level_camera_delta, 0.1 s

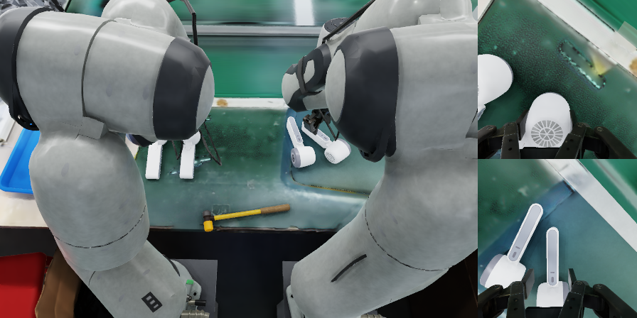R 226 824 545, 9 100 -2, 75 -5 66, 52. L -165 871 550, 6 99 9, 83 -10 55, 59. Camera 907, -1 88 47, 100 2 0

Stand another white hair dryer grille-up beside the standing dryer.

R509542493500500500499 L500500499500500500460
